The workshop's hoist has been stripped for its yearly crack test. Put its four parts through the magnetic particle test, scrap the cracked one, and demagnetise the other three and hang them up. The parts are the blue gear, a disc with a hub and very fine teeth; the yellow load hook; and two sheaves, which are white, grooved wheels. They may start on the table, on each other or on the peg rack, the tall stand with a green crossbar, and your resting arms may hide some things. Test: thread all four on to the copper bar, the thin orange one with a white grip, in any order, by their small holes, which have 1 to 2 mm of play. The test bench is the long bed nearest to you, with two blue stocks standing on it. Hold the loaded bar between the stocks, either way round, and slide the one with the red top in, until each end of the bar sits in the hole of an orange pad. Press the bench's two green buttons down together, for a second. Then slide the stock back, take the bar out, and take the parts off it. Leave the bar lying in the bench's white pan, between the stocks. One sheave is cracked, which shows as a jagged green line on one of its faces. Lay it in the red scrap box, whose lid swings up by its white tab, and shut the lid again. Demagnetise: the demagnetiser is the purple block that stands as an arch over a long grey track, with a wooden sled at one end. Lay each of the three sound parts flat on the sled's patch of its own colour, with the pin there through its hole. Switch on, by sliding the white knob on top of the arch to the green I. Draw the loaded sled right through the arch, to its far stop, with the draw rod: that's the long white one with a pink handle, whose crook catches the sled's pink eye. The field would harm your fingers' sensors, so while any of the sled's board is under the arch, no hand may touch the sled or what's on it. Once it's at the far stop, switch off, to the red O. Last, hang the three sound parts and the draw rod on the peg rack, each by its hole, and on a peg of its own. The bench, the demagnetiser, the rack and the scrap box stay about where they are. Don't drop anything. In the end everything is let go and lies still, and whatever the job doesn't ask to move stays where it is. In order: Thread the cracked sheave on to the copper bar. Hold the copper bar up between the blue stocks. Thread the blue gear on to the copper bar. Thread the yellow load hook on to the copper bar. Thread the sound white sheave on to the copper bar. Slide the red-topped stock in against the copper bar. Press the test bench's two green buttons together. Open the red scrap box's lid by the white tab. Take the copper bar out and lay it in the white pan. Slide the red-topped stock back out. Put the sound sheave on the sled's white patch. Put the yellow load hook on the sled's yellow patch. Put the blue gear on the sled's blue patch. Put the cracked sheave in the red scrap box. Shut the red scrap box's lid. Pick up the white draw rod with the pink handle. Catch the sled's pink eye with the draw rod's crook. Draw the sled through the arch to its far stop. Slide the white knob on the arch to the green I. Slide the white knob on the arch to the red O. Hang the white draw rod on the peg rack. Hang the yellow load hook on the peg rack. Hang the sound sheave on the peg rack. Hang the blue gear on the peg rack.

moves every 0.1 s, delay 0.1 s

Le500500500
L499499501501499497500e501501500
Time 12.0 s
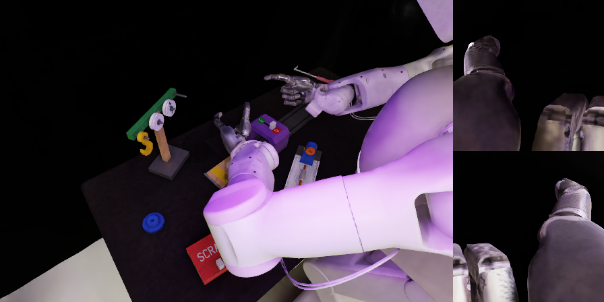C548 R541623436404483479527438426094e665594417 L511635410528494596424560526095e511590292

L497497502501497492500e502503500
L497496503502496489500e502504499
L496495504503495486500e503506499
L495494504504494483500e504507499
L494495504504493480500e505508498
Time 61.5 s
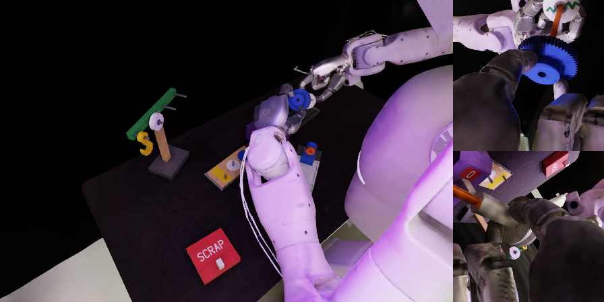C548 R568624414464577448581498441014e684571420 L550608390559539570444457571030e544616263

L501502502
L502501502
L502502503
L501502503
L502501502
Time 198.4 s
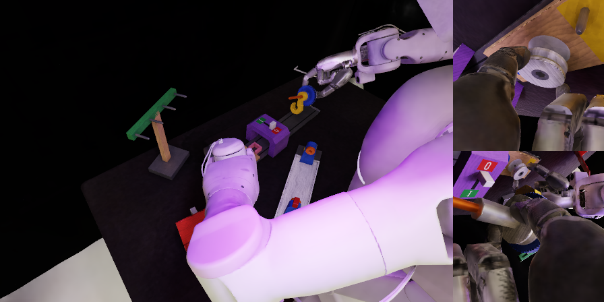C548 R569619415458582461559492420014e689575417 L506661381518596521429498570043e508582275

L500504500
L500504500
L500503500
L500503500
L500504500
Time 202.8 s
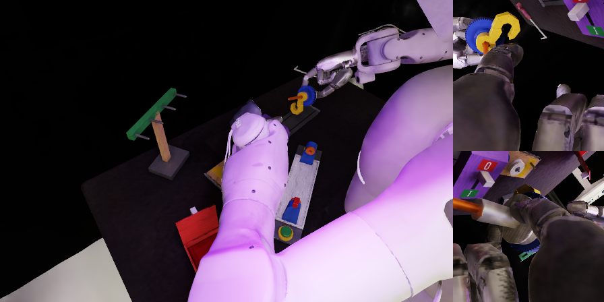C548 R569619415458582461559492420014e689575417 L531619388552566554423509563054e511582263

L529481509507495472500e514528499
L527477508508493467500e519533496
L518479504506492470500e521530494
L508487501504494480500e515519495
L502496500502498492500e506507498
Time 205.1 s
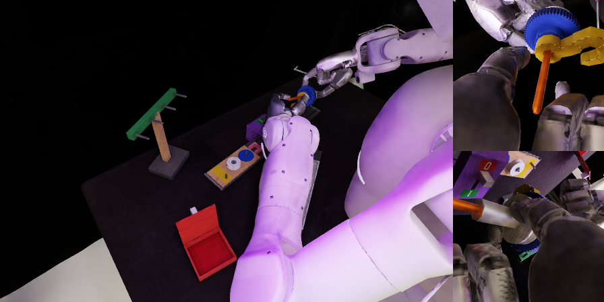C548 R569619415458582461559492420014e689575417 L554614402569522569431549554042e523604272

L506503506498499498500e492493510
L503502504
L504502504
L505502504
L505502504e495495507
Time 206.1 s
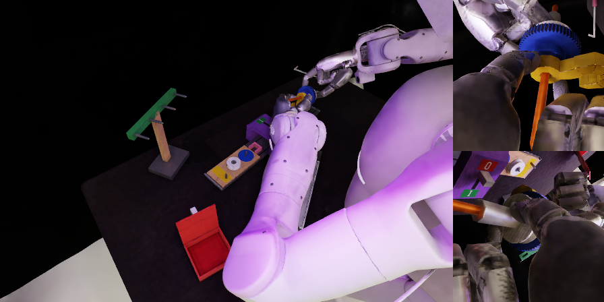C548 R569619415458582462559492420014e689575417 L558616405569522569432552552025e520602278

L495498496
L491496493
L490496492
L492496493
L492496493e490486493
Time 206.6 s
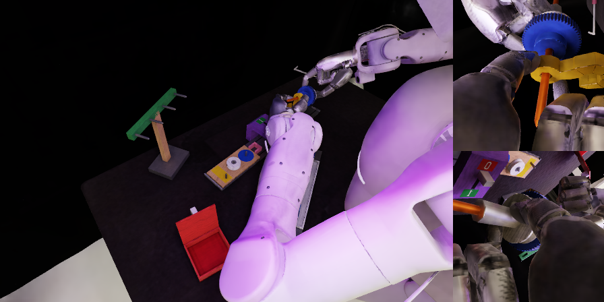C548 R569619415458582461559492420014e689575417 L554615402569522569432552552025e519600275

L491495492e489483493
L489495491
L491496492
L492496493
L492495492
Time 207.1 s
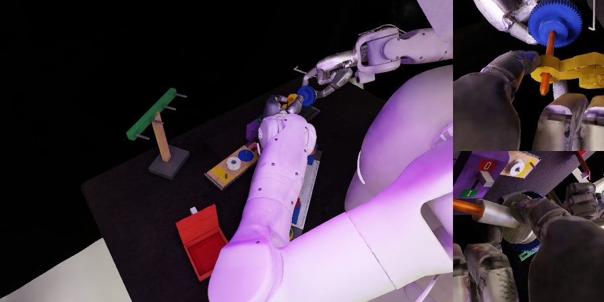C548 R569619415458582461559492420014e689575417 L549612398569522569432552551025e515593270

L491495491
L492496493e494487493
L493497494e494487494
L493496493
L494496493
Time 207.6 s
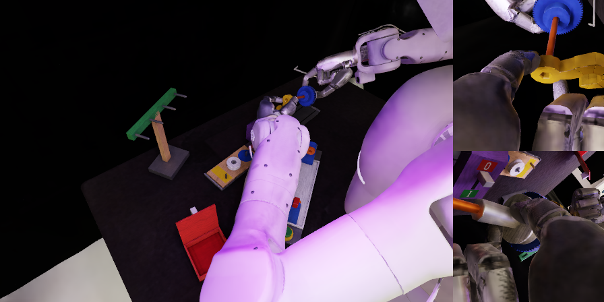C548 R569619415459582461559492420014e689575417 L545610394569522569432552551025e513589266

L495497495
L495498495
L497498496
L495495495
L491491492
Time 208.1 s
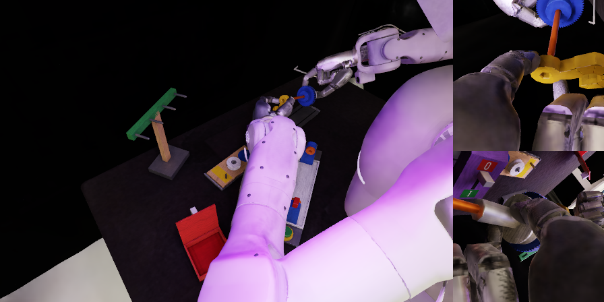C548 R569619415459582461559492420014e689575417 L542608392569522569432552551025e513585263

L491490491
L492490492
L496495496
hold
hold
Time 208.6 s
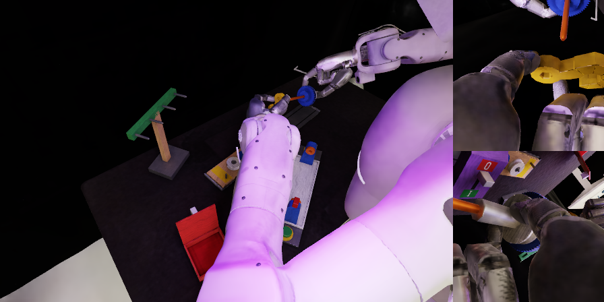C548 R569619415458582461559492420014e689575417 L538604388569523569432552551025e512581259

hold
L500501501501500501490e500500501
L497505503502501505490e498500503
L492509506503502510490e497499507
L491514508503503514490e495498510
L490519509504504518490e494496513
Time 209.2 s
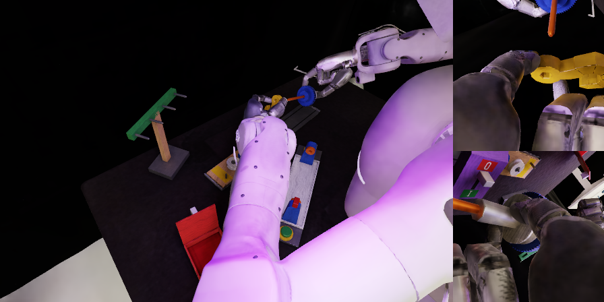C548 R569619415458582461559492420014e689575417 L536608390568528568428542555025e511580262

L489523508505507521490e493495515
L489527506505510524490e493493516
L489531504504512527490e492491518
L488535500502515529490e492489518
L486538494500518530490e493487518
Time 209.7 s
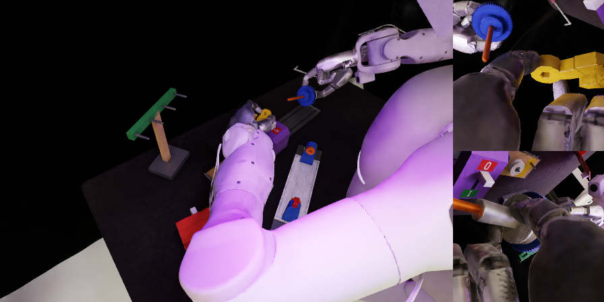C548 R569619415458582461559492420014e689575417 L529626392559557557431500572025e507576271

L483541488498520530490e493485517
L478541482496521530490e494484516
L472539476494521529490e495483515
L467536472492520527490e495483513
L465530471491519524490e496484512
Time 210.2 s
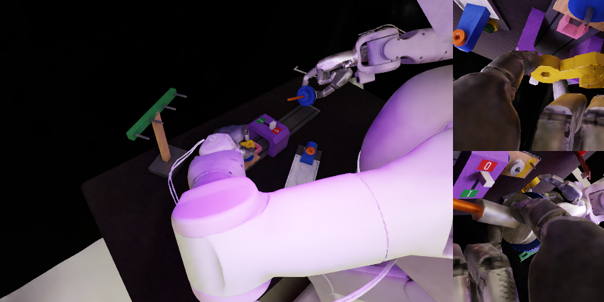C548 R569619415458582461559492420014e689575417 L516648381535589529472480594025e504568279

L464523471490516520490e497485510
L467517474491513517490e498488507
L474511480493509512490e499491505
L484506489496505507490e499495503
L494501497499502502490e500498501
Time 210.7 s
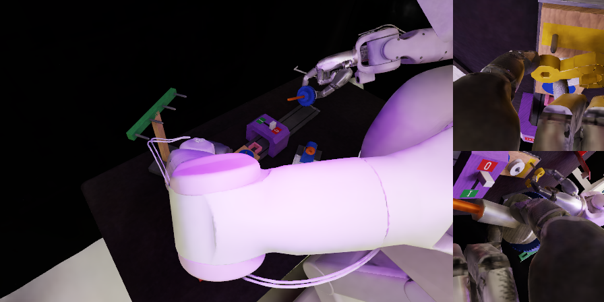C548 R569619415458582461559492420014e689575417 L501657369514598510497490599025e502562283

L499500499
L500500500
hold
hold
L500501501
L500502501
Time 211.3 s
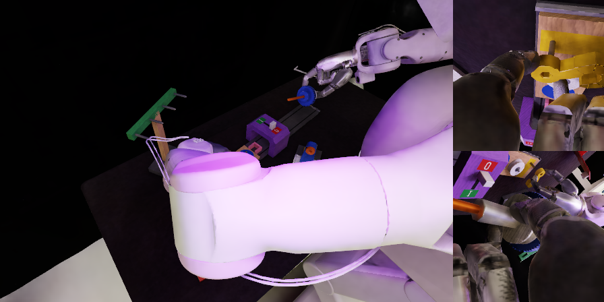C548 R569619415458582461559492420014e689575417 L500657368514599510498491600025e502562283

L501503501500499501490
L501504502
L500504501
L500502501
L500502501
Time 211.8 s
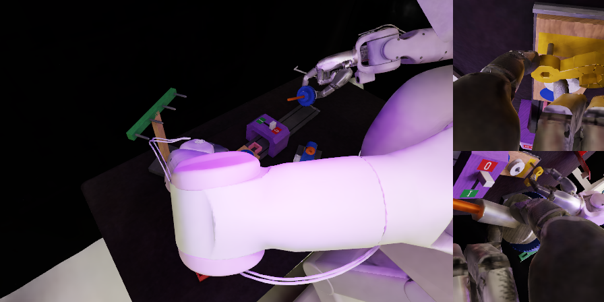C548 R569619415458582461559492420014e689575417 L501659369513599510497491600025e502563284

L500503501
L500504501
L500504501
L500503500
L500503500
